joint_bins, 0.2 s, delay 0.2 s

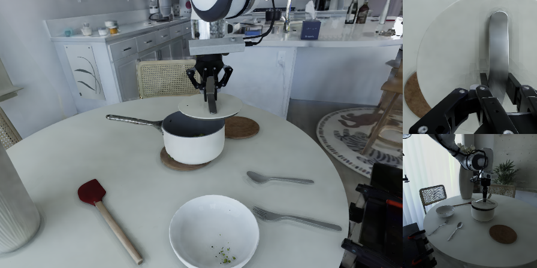R joints -4 26 -1 -100 -1 125 42, 654 -64 195, -1 -2 -100, 74 67 -2, 23. Camera 276 492 450, 52 -69 -50, -81 -59 -3

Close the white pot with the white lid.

130 131 129 131 128 128 131 1
